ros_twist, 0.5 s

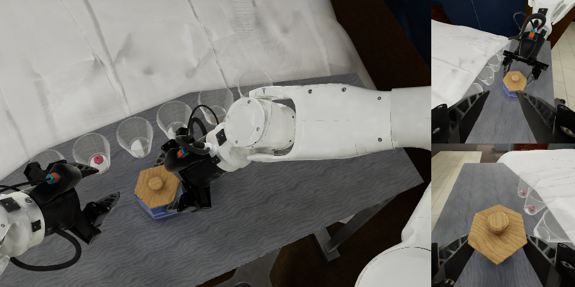R 340 -38 49, 9 70 -71, 99 -14 -1, 72. L 351 54 161, 25 -65 -71, -94 -34 -2, 51. Camera 51 -10 967, 34 -15 -93, -41 -91 0

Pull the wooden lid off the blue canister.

right_twist: {linear: {x: 0.010, y: -0.021, z: -0.002}, angular: {x: 0.00, y: 0.01, z: 0.40}}
right_gripper: {position: 0.061}
left_twist: {linear: {x: -0.021, y: -0.088, z: -0.021}, angular: {x: -0.27, y: -0.09, z: 0.01}}
left_gripper: {position: 0.049}
